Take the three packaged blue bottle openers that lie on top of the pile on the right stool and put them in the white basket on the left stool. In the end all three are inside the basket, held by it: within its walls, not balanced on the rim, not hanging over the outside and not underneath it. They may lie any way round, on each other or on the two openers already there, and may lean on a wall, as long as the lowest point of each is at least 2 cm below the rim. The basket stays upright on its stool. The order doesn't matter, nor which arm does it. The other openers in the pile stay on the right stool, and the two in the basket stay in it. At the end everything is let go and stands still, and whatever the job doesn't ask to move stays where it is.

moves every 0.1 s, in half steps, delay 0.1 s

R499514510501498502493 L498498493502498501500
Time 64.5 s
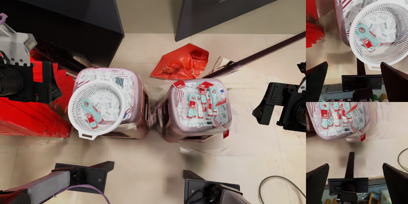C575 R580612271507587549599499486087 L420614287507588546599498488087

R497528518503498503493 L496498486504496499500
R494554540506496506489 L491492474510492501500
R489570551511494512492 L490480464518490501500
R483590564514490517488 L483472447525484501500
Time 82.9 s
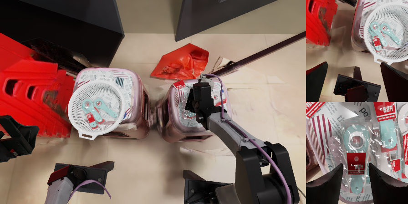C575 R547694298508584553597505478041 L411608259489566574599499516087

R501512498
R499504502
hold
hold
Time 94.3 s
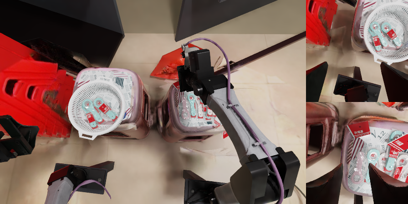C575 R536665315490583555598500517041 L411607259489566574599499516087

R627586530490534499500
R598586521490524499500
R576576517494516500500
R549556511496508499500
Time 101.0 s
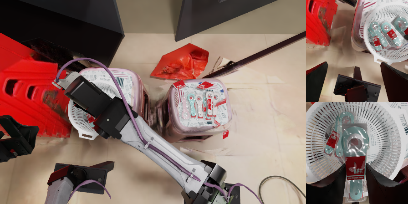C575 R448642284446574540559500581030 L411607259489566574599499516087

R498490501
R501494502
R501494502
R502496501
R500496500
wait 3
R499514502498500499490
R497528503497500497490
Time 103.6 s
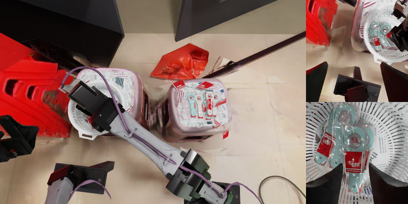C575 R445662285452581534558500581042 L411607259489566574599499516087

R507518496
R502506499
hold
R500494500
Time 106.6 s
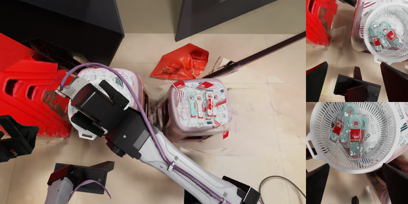C575 R457632276443572540558500582086 L411607259489566574599499516087

R515490492
R515488492
R515488492
R512488495
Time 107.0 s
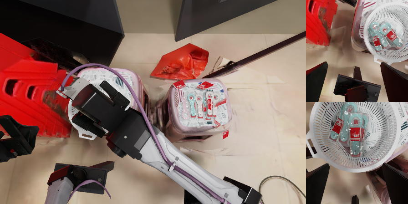C575 R457633276443572540558500582086 L411607259489566574599499516087

R507490498
R502496501
hold
R499504502
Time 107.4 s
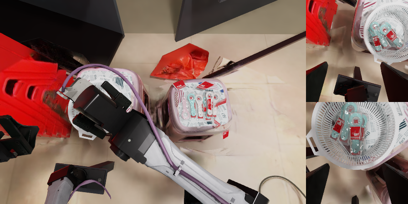C575 R458631275443571541558500582086 L411607259489566574599499516087

R501504502
R501504502
hold
hold
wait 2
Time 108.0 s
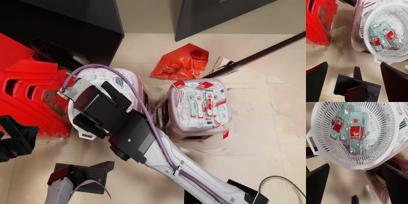C575 R459631275443571541558500581086 L411607259489566574599499516087

hold
hold
hold
hold
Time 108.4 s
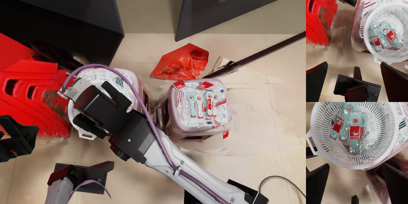C575 R459631275443571541558500581086 L411607259489566574599499516087

hold
hold
hold
hold
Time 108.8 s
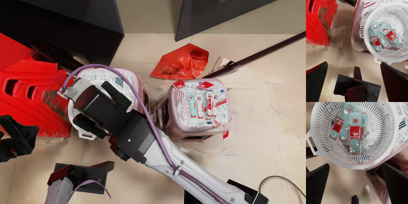C575 R459631275443571541558500581086 L411607259489566574599499516087

done
